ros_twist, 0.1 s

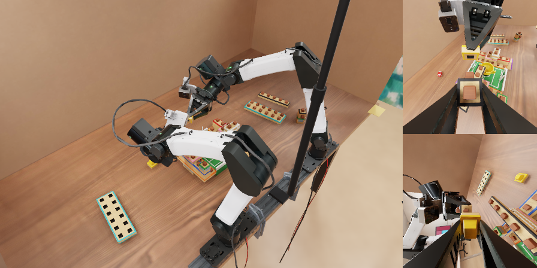R 338 109 242, -13 94 -32, 26 -28 -92, 31. L 309 179 224, 45 -78 -44, -89 -46 -9, 31. Camera -251 601 912, 52 -48 -70, -68 -73 0

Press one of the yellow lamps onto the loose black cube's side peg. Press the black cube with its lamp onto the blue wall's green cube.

right_twist: {linear: {x: -0.034, y: 0.021, z: -0.033}, angular: {x: -0.06, y: 0.10, z: 0.03}}
right_gripper: {position: 0.019}
left_twist: {linear: {x: 0.003, y: -0.003, z: -0.001}, angular: {x: 0.01, y: 0.04, z: 0.01}}
left_gripper: {position: 0.019}
